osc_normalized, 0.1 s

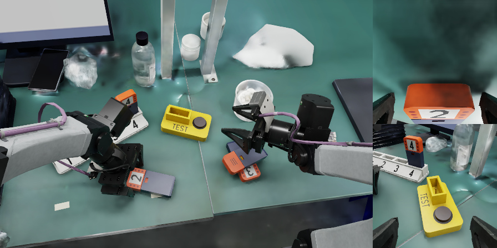R 328 -217 131, 56 78 -28, 81 -59 0, 66. L 253 33 16, -15 -39 -91, 94 -35 -1, 78. Camera -1 -1 707, 49 -15 -86, -16 -98 8

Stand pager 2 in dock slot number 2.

[0.000, 0.000, 0.000, 0.000, 0.000, 0.000, -0.46, 0.000, 0.000, 0.000, 0.000, 0.000, 0.000, -0.75]
